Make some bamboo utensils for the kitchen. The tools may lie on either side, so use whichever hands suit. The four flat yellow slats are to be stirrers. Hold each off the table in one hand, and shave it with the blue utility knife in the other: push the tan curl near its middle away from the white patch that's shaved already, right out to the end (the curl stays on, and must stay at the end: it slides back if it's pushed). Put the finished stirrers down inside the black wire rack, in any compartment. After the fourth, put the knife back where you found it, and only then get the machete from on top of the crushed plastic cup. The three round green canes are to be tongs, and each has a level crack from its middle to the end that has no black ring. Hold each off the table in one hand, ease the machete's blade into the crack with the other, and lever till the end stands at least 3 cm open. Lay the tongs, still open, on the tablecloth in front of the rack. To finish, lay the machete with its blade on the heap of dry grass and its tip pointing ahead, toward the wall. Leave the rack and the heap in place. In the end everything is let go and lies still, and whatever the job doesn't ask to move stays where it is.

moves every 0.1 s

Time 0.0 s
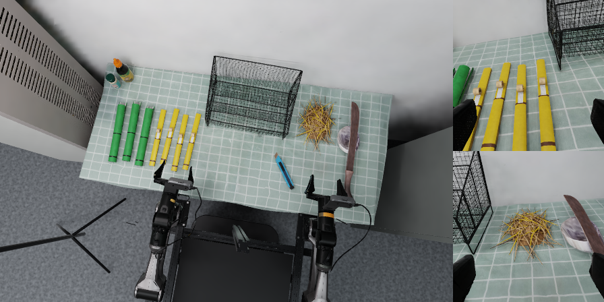C579 R594785279515525596598506483100 L448790296517534593597510479100

R500501500497500500460 L500501500497500500460
R500502501495500501460 L500501501495500501460
R500504502488500501462 L500502502489500502460
R500504504484500502482 L500501503484499503478
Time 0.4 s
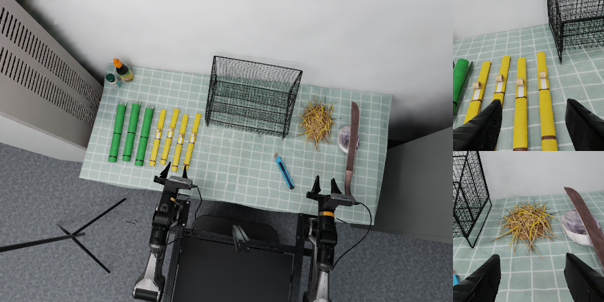C579 R594786279514533593598506483052 L448792296515542590597511478050

R497504505480498501493 L497502506481498504490
R494506507479496501500 L493503508479497505500
R489507508478493500500 L488505510479495506500
R486508508479491500500 L484506511479494507500
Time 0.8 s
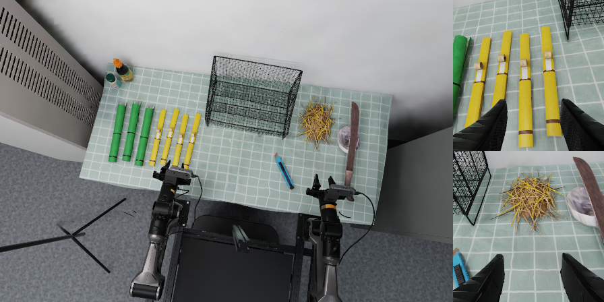C579 R592788281511552585599504485048 L446794297510560580597511479045

R483508509479489499500 L480508513479495507500
R482509509479489499500 L479509514478496505500
R481510508480488497500 L476511514478496502500
R481511508480488497500 L474513514478496501500
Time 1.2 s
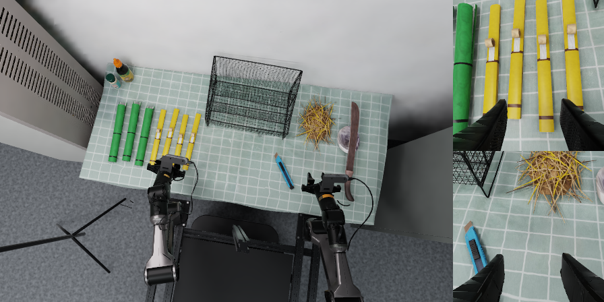C579 R585791284499572569600502499048 L437798301499580560597514482045

R480512507481487496500 L471516513480496499500
R479512507481486496500 L470517513481496497500
R476513506481485496500 L469518510482497495500
R475513505482485496500 L469518509484497494500
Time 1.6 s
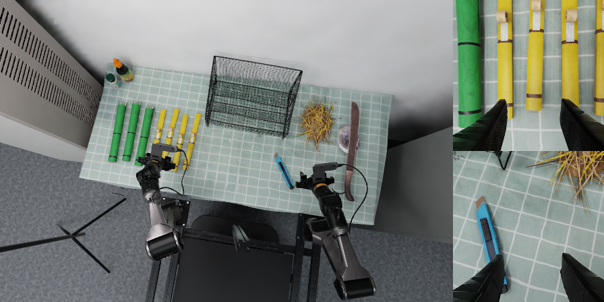C579 R579795287494585552599499514048 L426805304499591540598508484045

R482509502488490497500 L480513506490498495500
R483509501489490497500 L482512504492499495500
R483510501489490497500 L483511503493498494500
R484510501489490497500 L483511503494498494500
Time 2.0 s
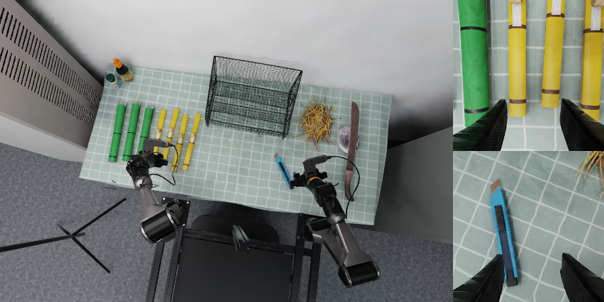C579 R573798288492592539597498525048 L419809305503595530599501486045

R485509500490491497500 L488508502496499495500
R486508499491492497500 L493505502497499496500
R487507499492493497500 L496504502498500497500
R490506499493494497500 L497503502498499497500
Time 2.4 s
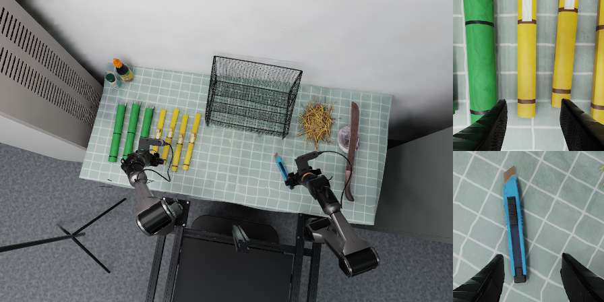C579 R568801288492595529594498533048 L416811305505596528599498487045

R491505499494495498500 L497503501499499497500
R494503499496496499500 L499501501
R494503499496496499500
R493503499496495498500 L501500502
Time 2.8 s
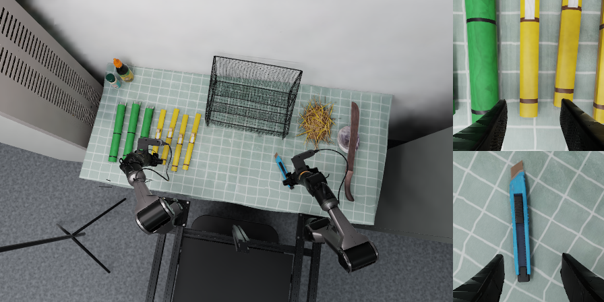C579 R566803288492597525593498537048 L415812305506596527599497487045

R493504499495495498500 L501500502
R495502500497497499500 L501500502
R498501500
hold
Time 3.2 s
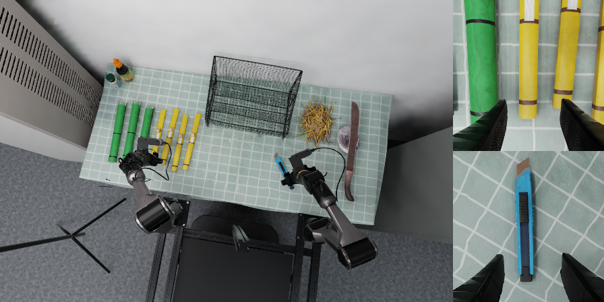C579 R565803288492597522592498539048 L415812306507596527599496487045

hold
hold
R497506502 L499505498498500500500
R496512504 L498511497497501501500
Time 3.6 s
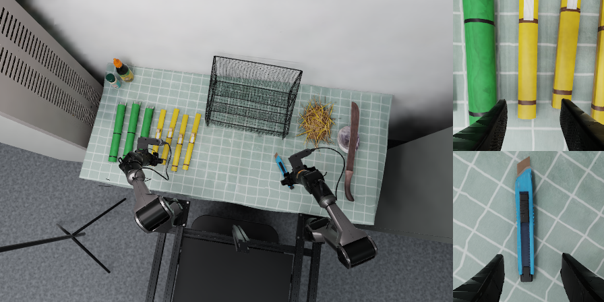C579 R565804288493597521592498540048 L416813305508596526599495488045

R493522509 L496520494495501501500
R491529513 L495527491493502502500
R490534513 L494531489493502503500
R490535513 L494532489493502503500
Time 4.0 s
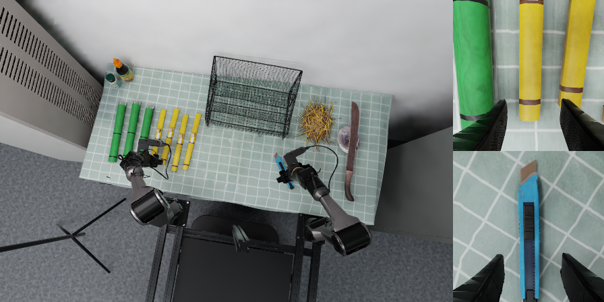C579 R562813291492598520592499540048 L414820303508598520599494488045

R493532510 L496529492496502502500
R497529507 L497525494497502502500
R499522503 L499519496
R500516501 L500515497
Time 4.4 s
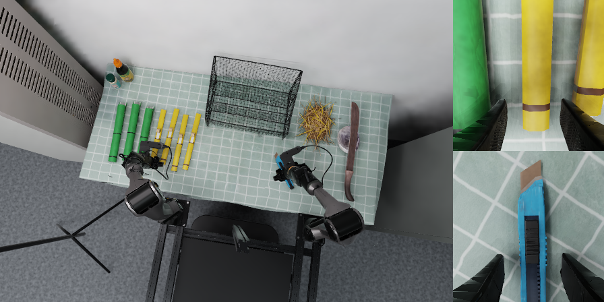C579 R560822293492598521592499539048 L413827302507598516599495486045

R501509500 L501510497
R501505499 L502506497
R501503499 L502504497
R501503499 L502503497
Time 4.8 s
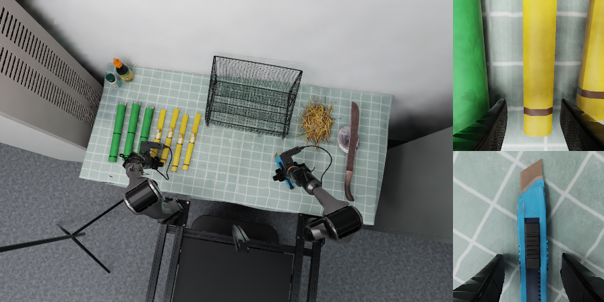C579 R560823294492597521592499539048 L413829302507598517599495486045

R502502499500500499460 L502503497500500500460
R502502499500500499460 L502503497500500500460
R501502499500500499466 L502502498500500500470
R501501499500499499477 L501501498500500500477
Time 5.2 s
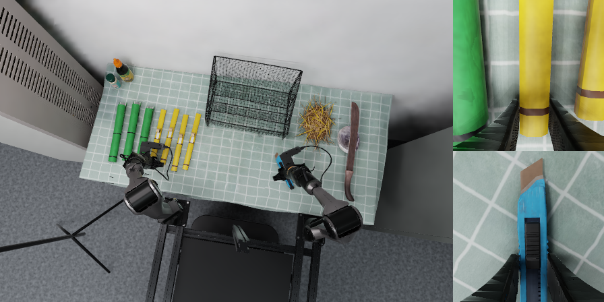C579 R560823294493597521592498539024 L413829302507598517599495486023

R501501499500499500477 L501501498500500500477
R501501499500500500477 L501502498500500500477
R500494495 L501494497502500500490
R498487491501500500490 L500485496505500499490
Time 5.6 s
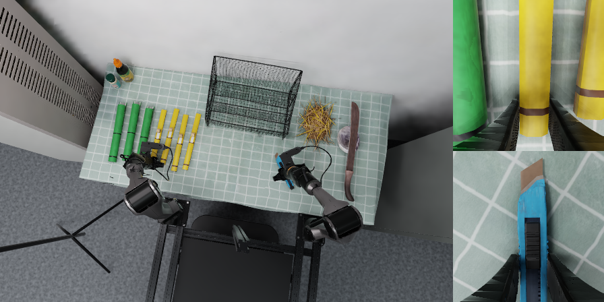C579 R560823293493597521592498540024 L413828301507598518599496485023

R492473486501500502490 L500466493511500498490
R485460484501501503490 L499450492517500497490
R473451487499501504490 L504443490519502496490
R463447491498502506490 L509443490518504496490
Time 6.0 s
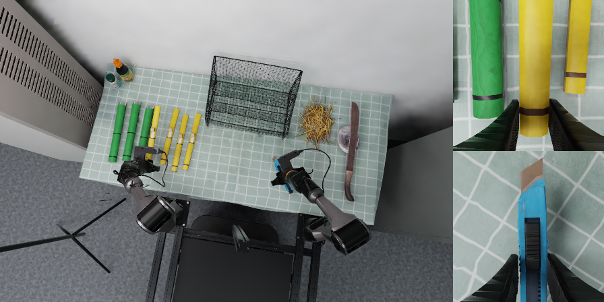C579 R557814288492597521591499541024 L412816300508594532599497486023

R461451495497503506490 L517459493513508497490
R463456495496503506490 L523473496508511498490
R468463495496503506490 L522483498505511499490
R466467495496503506490 L529490498502513500490
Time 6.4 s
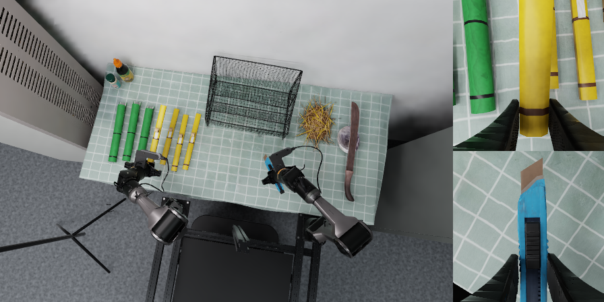C579 R544800287487597519591505540024 L418805298513590541597497475023

R463470495495503506490 L536495498500516500490
R472478495496503505490 L530498498500513500490
R471482495495502505490 L531499497499514500490
R468484495495502505490 L535499497499516501490
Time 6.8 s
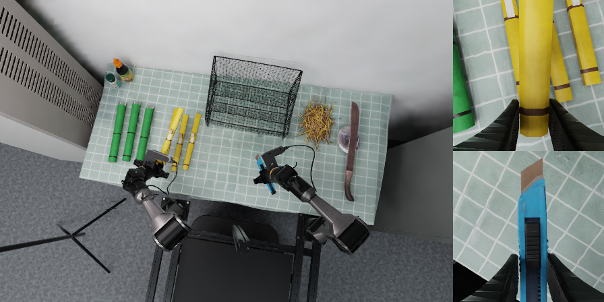C579 R535795287483597515592510539024 L428805298519590539591498460023

R463482495495502506490 L541500496498519501490
R463482494495502506490 L543500495498520501490
R470484495496502505490 L543500495498519501490
R477487496496502504490 L542500496498519502490
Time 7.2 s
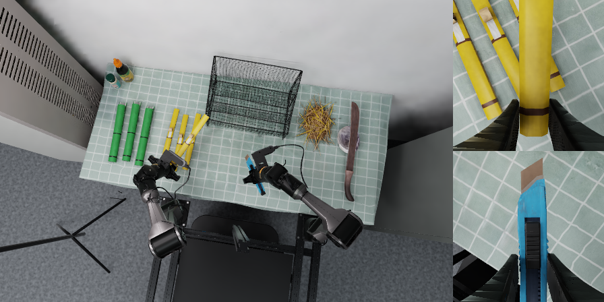C579 R524791286479597512592515537024 L443805296527591531579497439023

R487490497497502503490 L541500496499519502490
R493492497498501502490 L540500497499519502490
R496493497 L539499498500518502490
R496494498 L540499499500518502490
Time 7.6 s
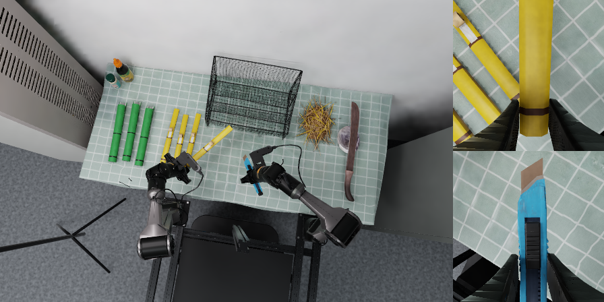C579 R523791285479597511592516536024 L457806293532592522563497422023

R497494498 L539499501500518502490
R497494498 L540498503500518502490
R497495498 L540497504500518502490
R498496499 L541497504501518502490
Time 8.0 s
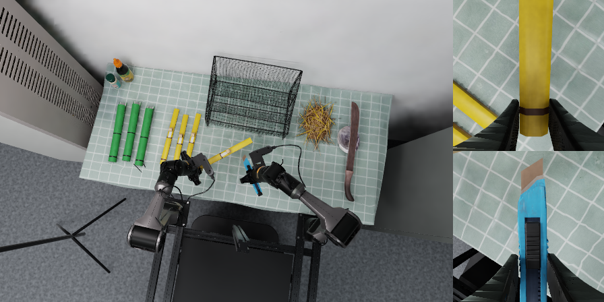C579 R522790285478597510592517536024 L470808292534594511544495410023

R499497499 L540497504501518502490
L536497504501516501490
L528496504501513501490
L524496504502510501490
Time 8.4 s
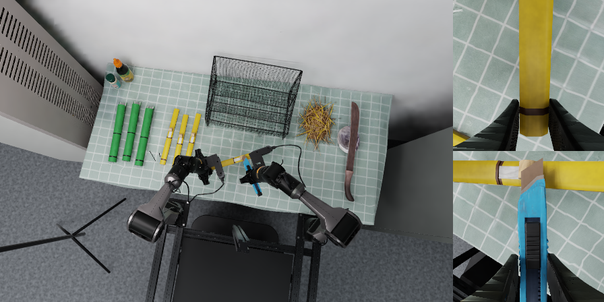C579 R522790285478597510592517536024 L481808291533594504527494404023

L521496504502509500490
L519496505502508500490
L516496505502506500490
L514496505502505500490
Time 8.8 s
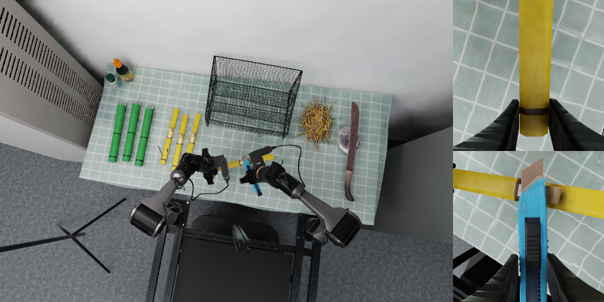C579 R522790285478597510592517536024 L486809291533595501519494402023

L511496505502504500490
L510496505502504500490
L511495505502504499490
L512495505501505499490
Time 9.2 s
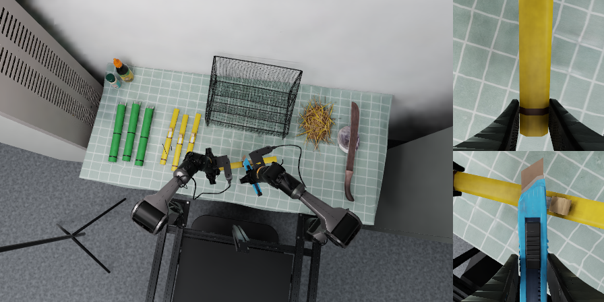C579 R522789285478597510592517536024 L488809291532595499515494401023

L510495505501504499490
L507495504501503499490
L505495502
L504495502
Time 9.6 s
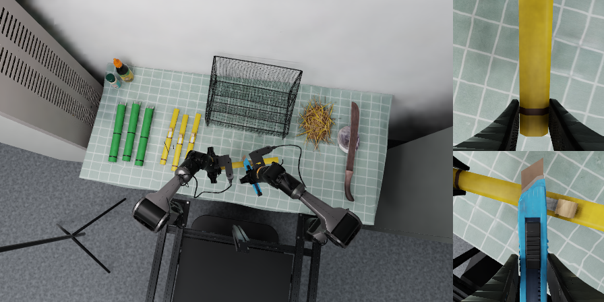C579 R522789285478597510592517536024 L489809291532595499513494401023

L504495503
L504495503
L503496502
L502498500
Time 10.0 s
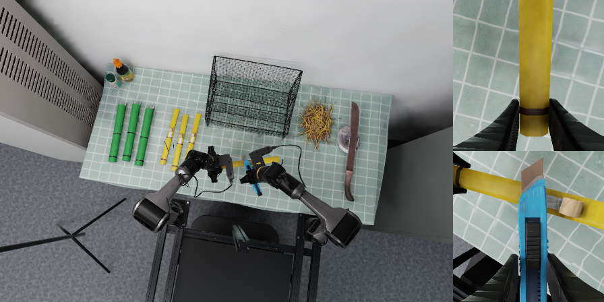C579 R522789285478597510592517536024 L490808292533594500513496401023

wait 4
R502503502500501501490
R503507504
R508510505500500502490
R513512505
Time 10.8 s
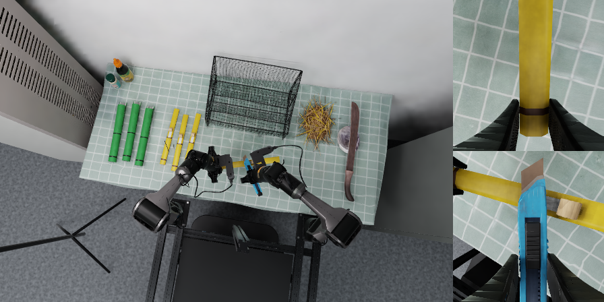C579 R523791285477597510592519535024 L490808292533594499512495401023

R522508505
R528503505
R534499505
R538499505
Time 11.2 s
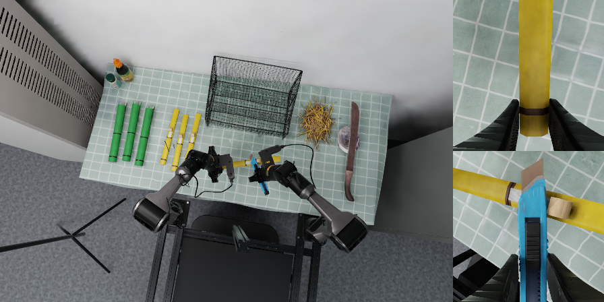C579 R530791286474596510591521536024 L491807292533594500513495401023

R541499505
R541499504
R541499504
R540499504
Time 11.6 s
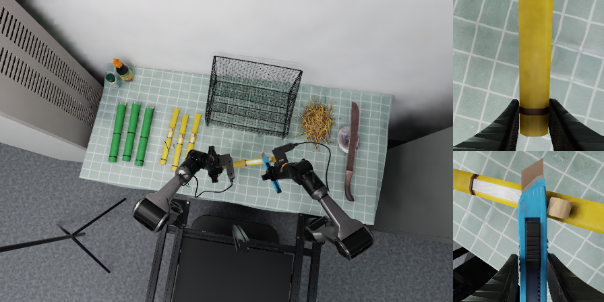C579 R542789288473596510591522536024 L491807292533594500513495401023

R534499503
R528500502
R518502501
R510503501
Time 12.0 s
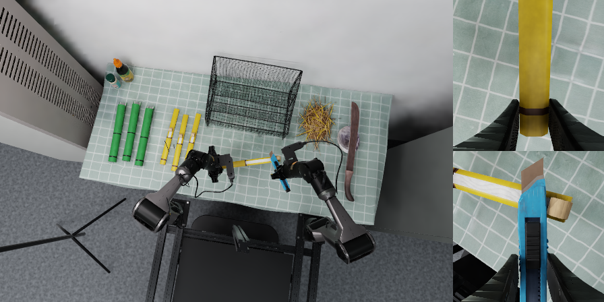C579 R549788289473596510590522537024 L491807292534594500513495401023

R507503500
R506503501
R502501500
R497498499
R489492497502502500490
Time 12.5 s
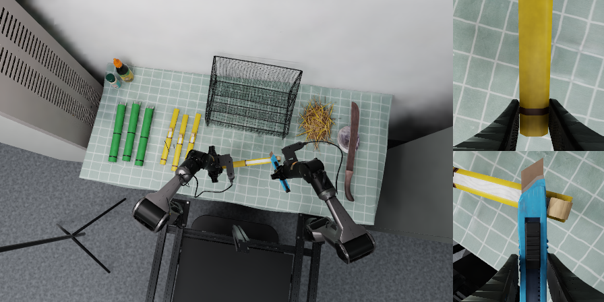C579 R549788288473596509591522536024 L491807292533594500512496401023

R482485497504502501490
R481484498506502501490
R484485500508502502490
R491490502506501501490
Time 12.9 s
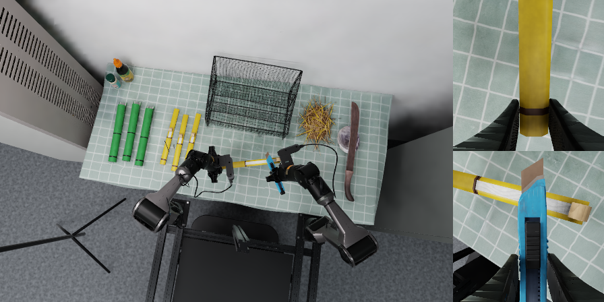C579 R544784286472595513591522534024 L490808292533594500511496401023

R495494503504500501490
R498497503
R498498503
R498498503
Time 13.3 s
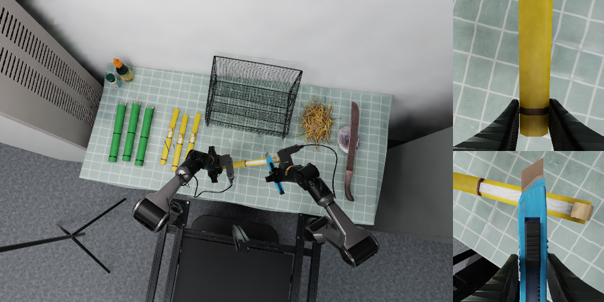C579 R543783286472595515592522534024 L490808292533594500512495401023

R498498503
R499498503
R499498502
hold
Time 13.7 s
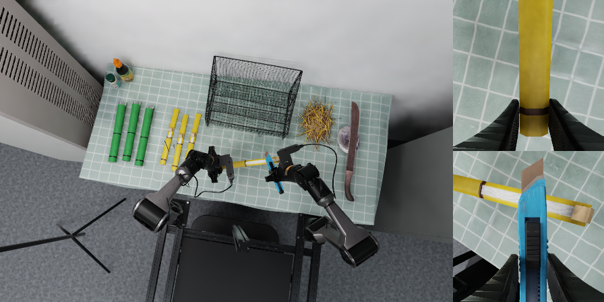C579 R543782287472594516591521534024 L490808292533594500512495401023

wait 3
L500497507501501501490
L500494514502502501490
L501489526504505502490
L501485537506507502490
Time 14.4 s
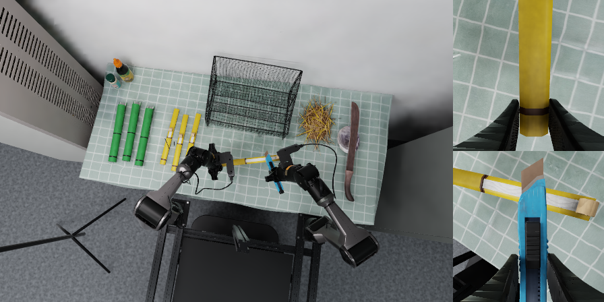C579 R543782287472594517591521535024 L491806296532595500510496401023

L501482543507509502490
L501482544507509502490
L500482543507509503490
L500482543507509503490
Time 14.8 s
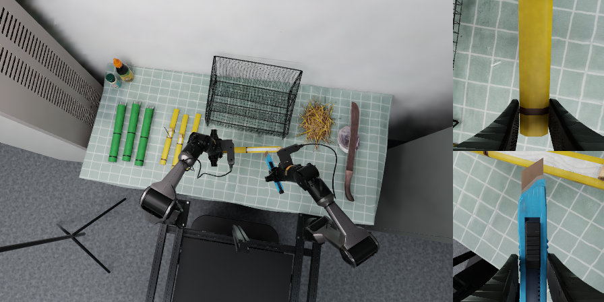C579 R543782287472594517591521535024 L491801310530595503502503400023

L500482543506509503490
L500482543506509503490
L500485543506509503490
L501487544507508503490
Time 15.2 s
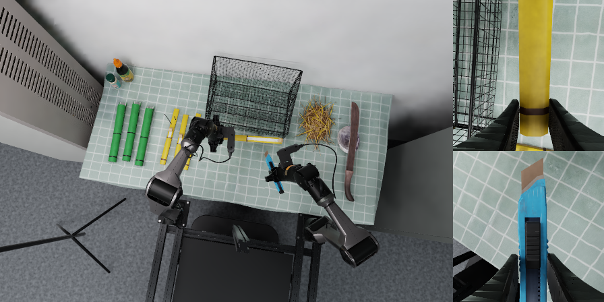C579 R543782287472594517591521535024 L491796323528596506493508401023

L503492545507506503490
L504496543507504502490
L503498531505502502490
L503498527504502502490
